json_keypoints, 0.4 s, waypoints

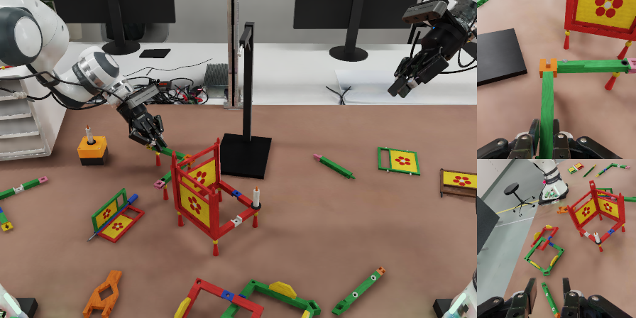R 313 -357 409, -41 66 -62, 90 18 -40, 30. L 570 234 84, -35 -61 -71, -87 48 2, 16. Camera -502 0 817, 81 -1 -59, 0 -100 1
{"right": {"points": [362.9, -436.4, 484.2, 290.6, -361.4, 419.5, 335.9, -352.3, 399.2]}, "left": {"points": [612.2, 307.2, 170.0, 554.4, 243.0, 84.8, 585.5, 225.8, 84.2]}}

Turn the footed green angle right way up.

{"right": {"points": [362.8, -436.6, 484.3, 290.7, -361.7, 419.4, 335.5, -352.6, 399.2]}, "left": {"points": [618.9, 303.3, 162.8, 568.7, 234.2, 77.9, 586.2, 224.4, 78.0]}}
